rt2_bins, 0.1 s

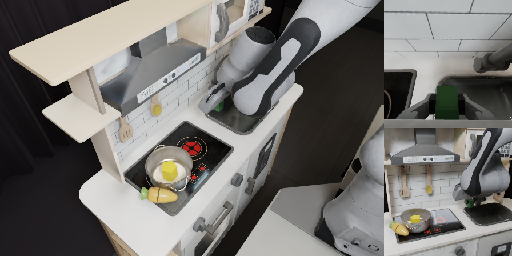R 484 -29 376, 38 0 -93, -1 -100 0, 26. Camera 116 538 953, 44 -53 -72, -77 -63 -1

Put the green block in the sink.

0 124 118 127 128 130 122 255
